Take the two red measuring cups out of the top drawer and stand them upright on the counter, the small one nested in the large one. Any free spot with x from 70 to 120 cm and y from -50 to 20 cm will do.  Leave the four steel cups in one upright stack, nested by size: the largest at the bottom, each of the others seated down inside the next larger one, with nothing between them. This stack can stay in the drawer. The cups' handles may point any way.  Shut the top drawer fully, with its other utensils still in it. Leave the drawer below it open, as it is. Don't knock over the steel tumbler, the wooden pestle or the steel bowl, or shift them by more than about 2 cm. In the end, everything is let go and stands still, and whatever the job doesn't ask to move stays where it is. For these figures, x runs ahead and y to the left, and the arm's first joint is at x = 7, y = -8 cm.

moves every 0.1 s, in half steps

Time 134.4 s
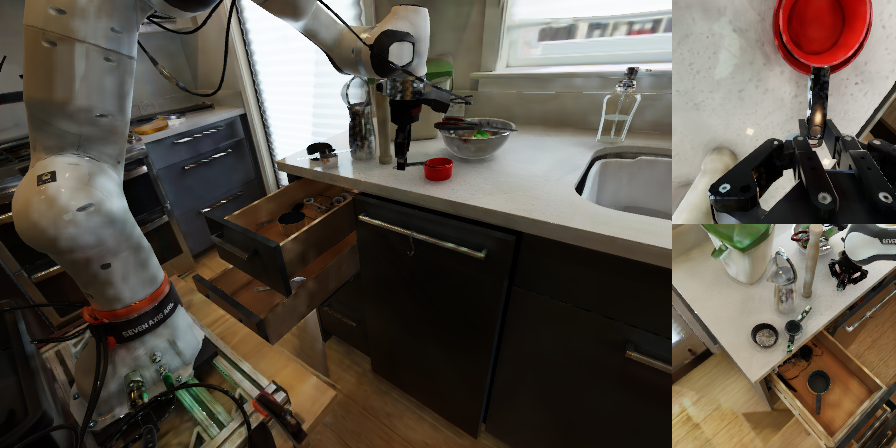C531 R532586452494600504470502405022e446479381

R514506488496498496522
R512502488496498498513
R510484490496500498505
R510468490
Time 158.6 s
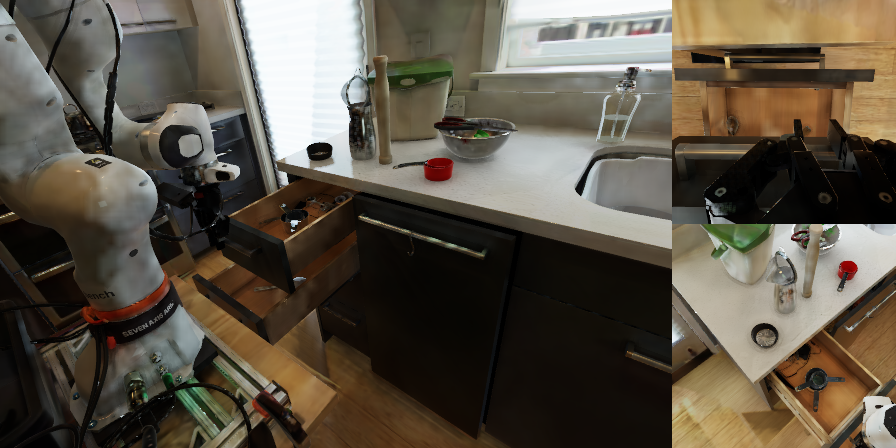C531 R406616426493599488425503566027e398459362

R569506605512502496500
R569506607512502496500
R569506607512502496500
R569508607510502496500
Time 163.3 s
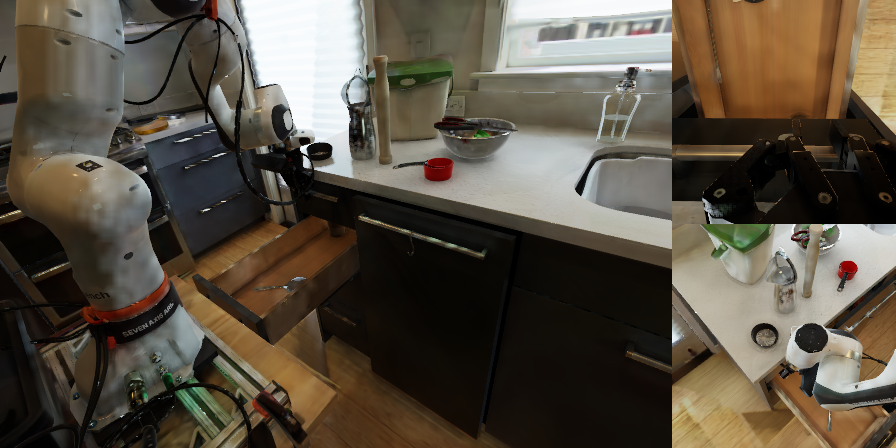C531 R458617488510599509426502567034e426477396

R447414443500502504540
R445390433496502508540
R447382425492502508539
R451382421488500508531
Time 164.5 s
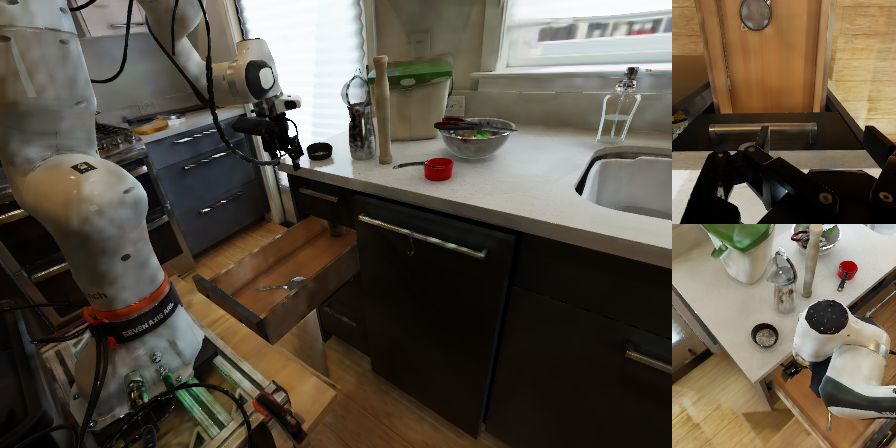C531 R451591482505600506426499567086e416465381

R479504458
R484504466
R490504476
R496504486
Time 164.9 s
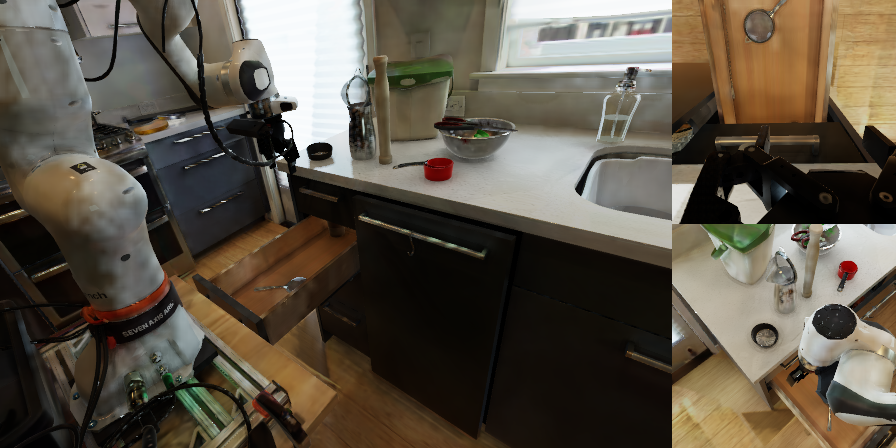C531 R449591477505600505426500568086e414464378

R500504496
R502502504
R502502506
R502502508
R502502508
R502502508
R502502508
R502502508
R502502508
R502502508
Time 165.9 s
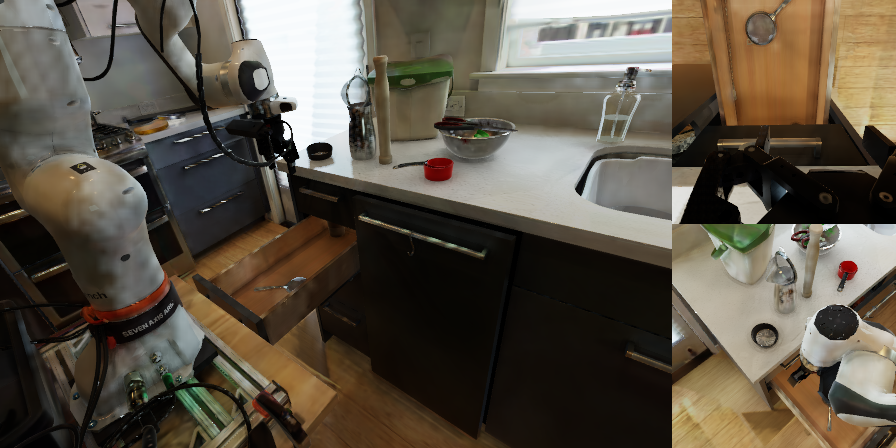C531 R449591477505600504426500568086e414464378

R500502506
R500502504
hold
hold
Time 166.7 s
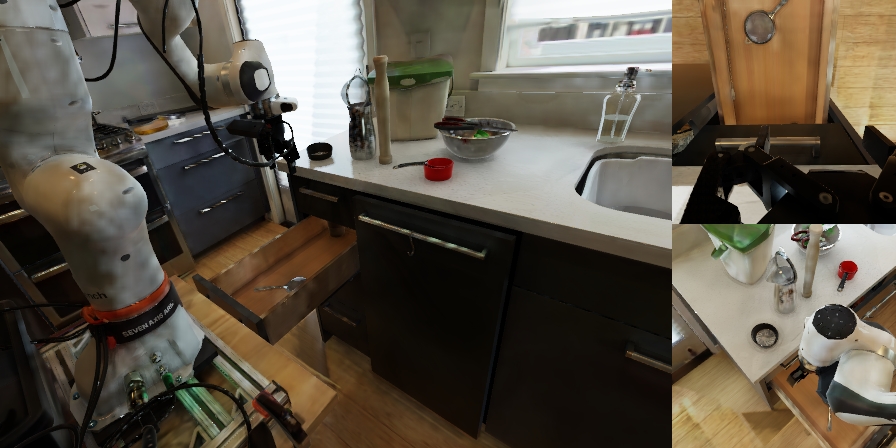C531 R449591477504600504426500568086e414464378

hold
hold
hold
hold
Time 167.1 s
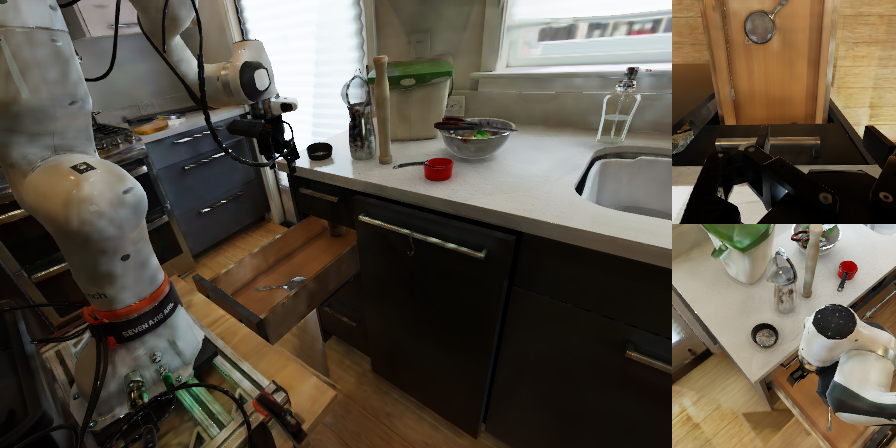C531 R449591477504600504426500568086e414464378

hold
hold
hold
hold
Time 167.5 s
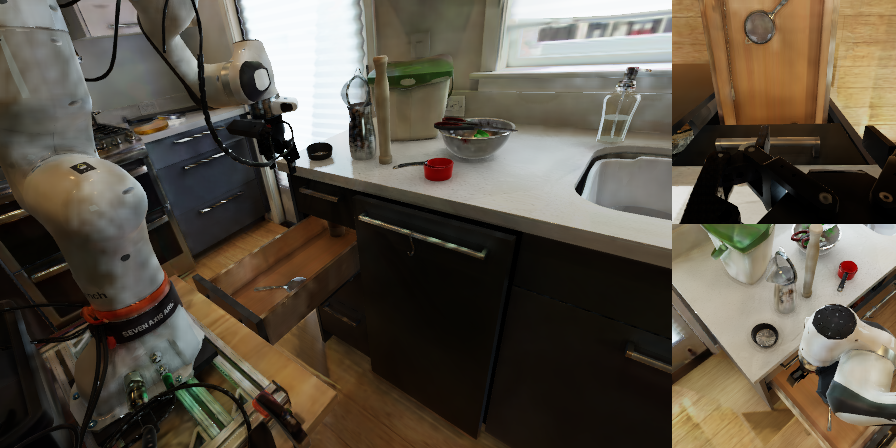C531 R449591477504600504426500568086e414464378

done
